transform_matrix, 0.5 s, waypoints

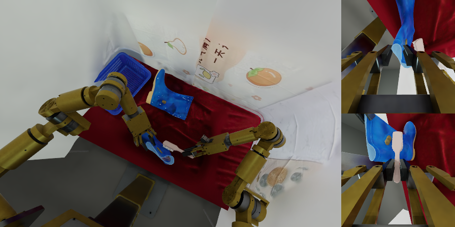R 408 -167 235, -49 53 -69, 71 -23 -67, 13. L 361 7 272, -37 -38 -84, 85 -50 -15, 29. Camera 386 -87 1082, 19 8 -98, 43 -90 1
right matrix: 0.512 0.708 -0.486 0.408 0.817 -0.225 0.531 -0.167 0.267 -0.669 -0.694 0.235; gripper: 0.013
left matrix: 0.367 0.852 -0.374 0.361 0.774 -0.503 -0.384 0.007 -0.515 -0.149 -0.844 0.272; gripper: 0.029

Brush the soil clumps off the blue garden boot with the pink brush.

right matrix: 0.512 0.707 -0.488 0.407 0.818 -0.227 0.528 -0.168 0.263 -0.669 -0.695 0.235; gripper: 0.000
left matrix: 0.370 0.852 -0.371 0.360 0.772 -0.504 -0.387 0.006 -0.517 -0.143 -0.844 0.269; gripper: 0.062
